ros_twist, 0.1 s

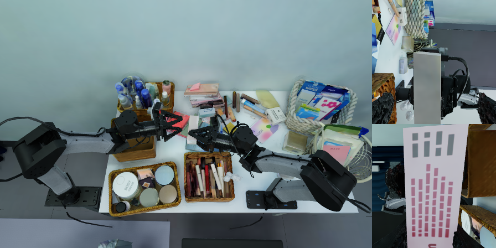R 193 -72 196, 23 97 -4, -4 -3 -100, 35. L 232 -22 203, 21 -98 -5, 4 -4 100, 84. Camera -153 -43 950, 46 -1 -89, 2 -100 2

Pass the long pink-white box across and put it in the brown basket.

right_twist: {linear: {x: 0.004, y: 0.000, z: -0.005}, angular: {x: -0.03, y: 0.05, z: -0.02}}
right_gripper: {position: 0.029}
left_twist: {linear: {x: 0.003, y: -0.003, z: 0.003}, angular: {x: 0.00, y: 0.00, z: 0.00}}
left_gripper: {position: 0.084}
